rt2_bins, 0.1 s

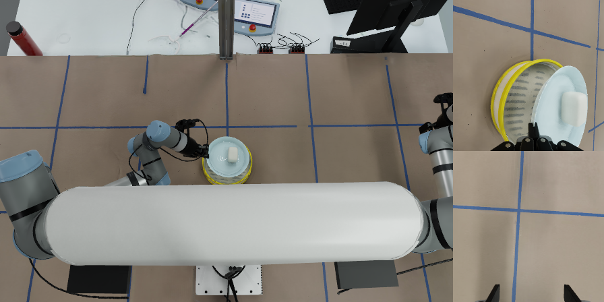R 453 -841 210, -1 -4 -100, 2 -100 4, 88. L 407 88 132, -1 -54 -84, -1 -84 54, 3. Camera -154 17 1636, 36 -1 -93, -2 -100 0

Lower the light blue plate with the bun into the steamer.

0 128 128 128 128 128 128 0 128 128 124 128 128 128 255
